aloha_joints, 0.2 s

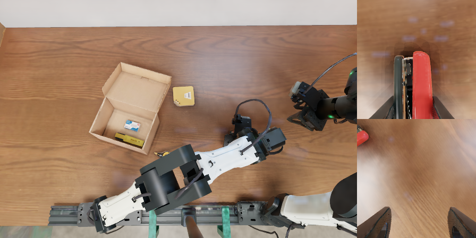R joints -27 96 72 -65 -24 -83, 298 -330 145, 22 35 -91, 82 -57 -2, 49. L joints -69 133 98 -46 -16 -59, 232 -163 17, 33 -2 -94, -11 -99 -1, 30. Camera 65 33 785, 32 0 -95, 0 -100 0
[-1.199, 2.324, 1.714, -0.798, -0.283, -1.031, 0.33, -0.468, 1.670, 1.263, -1.137, -0.422, -1.444, 0.54]

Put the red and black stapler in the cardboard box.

[-1.185, 2.334, 1.716, -0.793, -0.287, -1.034, 0.00, -0.468, 1.670, 1.263, -1.137, -0.422, -1.443, 0.54]
